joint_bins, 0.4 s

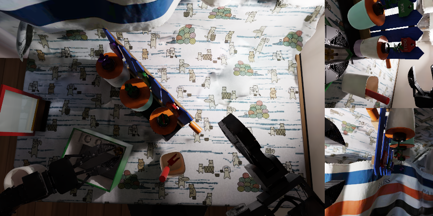R joints 62 -20 -2 -124 98 -18 -31, 199 -117 227, 81 58 -11, 4 15 99, 64. L joints 54 52 -12 -100 8 -36 -20, 112 168 125, 41 -81 -42, -89 -45 1, 20. Camera 157 24 691, 15 2 -99, 2 -100 -1

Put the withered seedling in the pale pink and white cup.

128 128 128 128 128 128 128 154 125 126 126 131 127 127 128 0
